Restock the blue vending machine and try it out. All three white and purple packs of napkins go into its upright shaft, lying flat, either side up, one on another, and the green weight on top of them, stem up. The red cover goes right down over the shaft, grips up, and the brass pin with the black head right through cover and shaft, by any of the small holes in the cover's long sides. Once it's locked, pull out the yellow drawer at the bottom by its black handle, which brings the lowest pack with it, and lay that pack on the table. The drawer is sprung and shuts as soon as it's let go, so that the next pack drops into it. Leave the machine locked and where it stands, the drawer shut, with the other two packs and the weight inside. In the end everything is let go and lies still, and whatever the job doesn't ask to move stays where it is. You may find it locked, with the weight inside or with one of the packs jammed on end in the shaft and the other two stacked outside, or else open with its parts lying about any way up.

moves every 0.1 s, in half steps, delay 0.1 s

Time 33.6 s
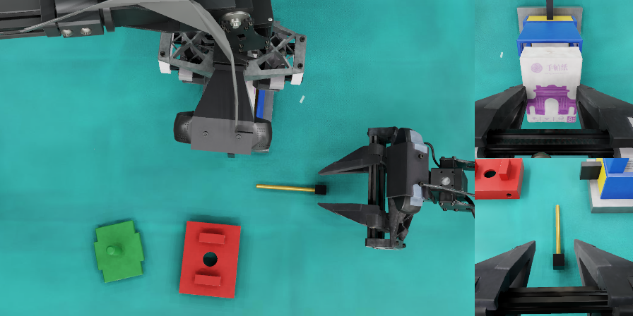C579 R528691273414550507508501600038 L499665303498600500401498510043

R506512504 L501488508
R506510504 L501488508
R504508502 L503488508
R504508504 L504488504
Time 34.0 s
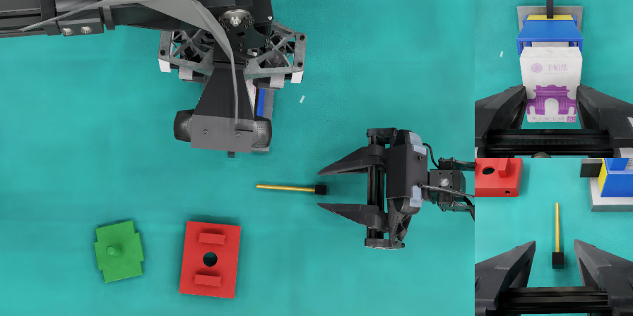C579 R528692273413550507508501600038 L499665303498600500401498510043

R504506504 L504488502
R504506504 L504488500
L502490500
L502492500
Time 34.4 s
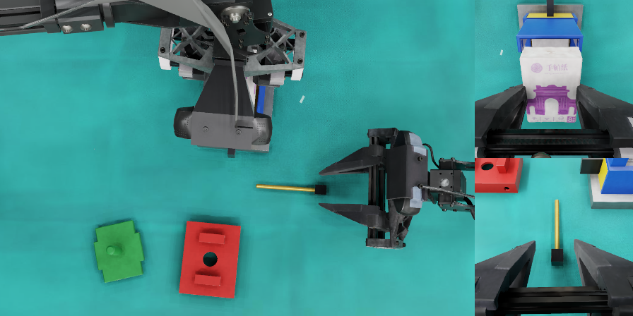C579 R528693273414550507507500600038 L499665304498600500400498510043

L502492500
L502494500
L500494500
hold
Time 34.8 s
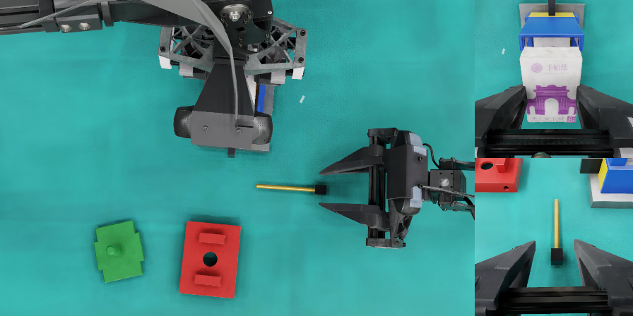C579 R529693273414550507508500600038 L500664304499600500400499510043

hold
hold
hold
R500512500 L500512502
R502526500498502500500 L500522502
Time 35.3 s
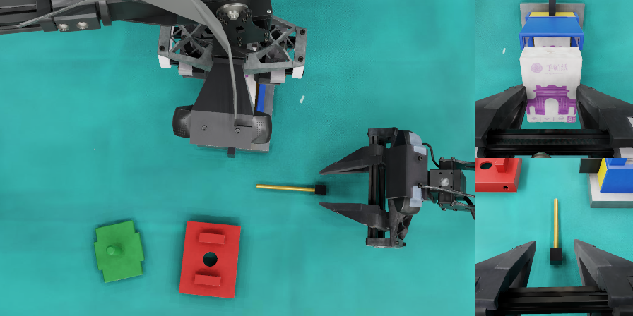C579 R529694273414550507508500600038 L500663304499600500400499510043

R502534500 L498544502
R500534500 L496564500
R498520498 L496578500
R496506496 L494584500
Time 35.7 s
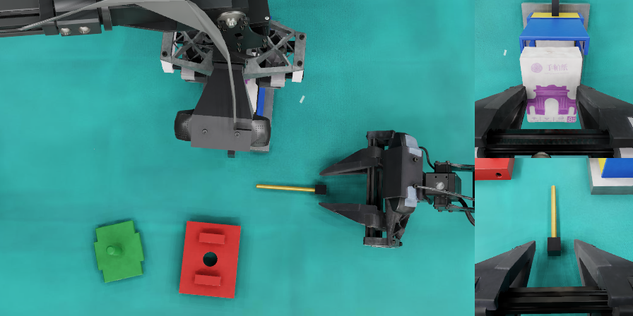C579 R529699274414551507509501600038 L500667304501600500401501510043

R496498498 L494582500500502506490
R494498498 L494576500500502506490
R494498496 L494560500500500506490
R496498498 L492548499499500508490
